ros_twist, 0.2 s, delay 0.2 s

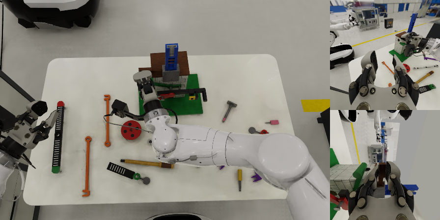R 607 105 208, 96 27 -1, 0 0 100, 16. L 469 356 281, 80 -59 -3, -59 -80 0, 41. Camera 186 53 897, 39 -2 -92, -6 -100 0

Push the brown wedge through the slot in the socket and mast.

right_twist: {linear: {x: -0.001, y: -0.023, z: -0.003}, angular: {x: 0.00, y: 0.00, z: 0.00}}
right_gripper: {position: 0.011}
left_twist: {linear: {x: 0.000, y: 0.000, z: 0.000}, angular: {x: 0.00, y: 0.00, z: 0.00}}
left_gripper: {position: 0.040}
